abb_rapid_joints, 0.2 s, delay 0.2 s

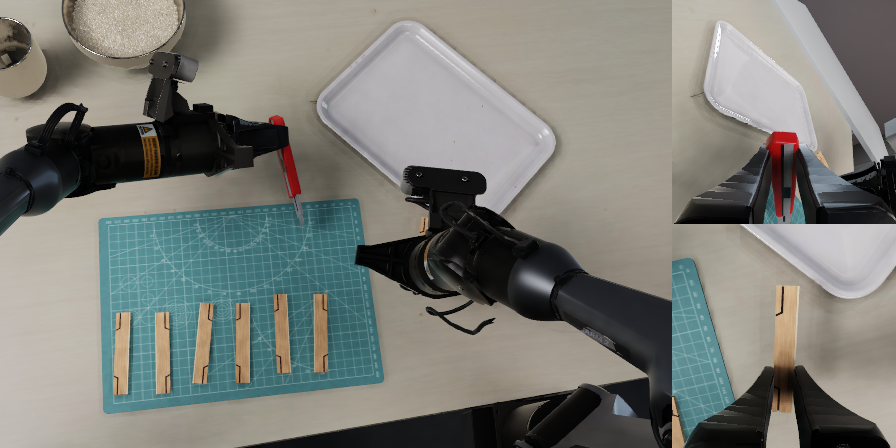R joints 36 83 -27 -14 32 57, 201 -219 50, 22 -9 -97, -30 -95 2, 13. L joints -31 120 -68 72 -58 -94, 359 -70 100, 13 -95 -30, -56 -32 76, 16. Camera -2 -1 850, 31 -15 -94, -16 -98 10
T_ROB_R: MoveAbsJ [36.0,83.2,-27.1,-13.8,32.4,57.1], vmax, fine, tool0;
T_ROB_R: g_MoveTo 13.5;
T_ROB_L: MoveAbsJ [-31.3,120.5,-68.1,72.2,-57.8,-93.7], vmax, fine, tool0;
T_ROB_L: g_MoveTo 16.5;

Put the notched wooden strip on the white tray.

T_ROB_R: MoveAbsJ [10.3,98.8,-45.9,-14.7,36.3,58.4], vmax, fine, tool0;
T_ROB_R: g_MoveTo 0.0;
T_ROB_L: MoveAbsJ [-31.3,119.4,-67.9,71.8,-57.7,-93.5], vmax, fine, tool0;
T_ROB_L: g_MoveTo 0.0;
